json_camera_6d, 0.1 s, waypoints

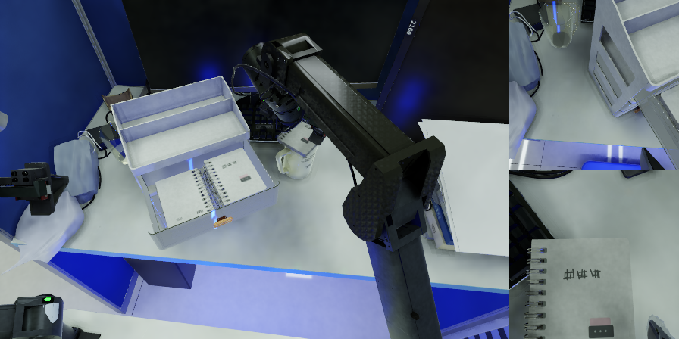R 106 -99 650, 38 20 90, 75 50 -43, 87. L -308 18 395, 9 -12 99, 100 -2 -9, 88. Camera 616, 0 -62 -78
{"right": {"position": [0.106, -0.099, 0.650], "rotation": [0.542, -0.839, -0.037, 0.751, 0.504, -0.427], "gripper": 0.087}, "left": {"position": [-0.308, 0.018, 0.395], "rotation": [-0.035, -0.992, -0.122, 0.996, -0.024, -0.091], "gripper": 0.088}}

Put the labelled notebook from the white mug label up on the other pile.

{"right": {"position": [0.108, -0.094, 0.659], "rotation": [0.538, -0.843, -0.032, 0.757, 0.499, -0.422], "gripper": 0.089}, "left": {"position": [-0.308, 0.018, 0.395], "rotation": [-0.031, -0.992, -0.122, 0.995, -0.019, -0.093], "gripper": 0.089}}
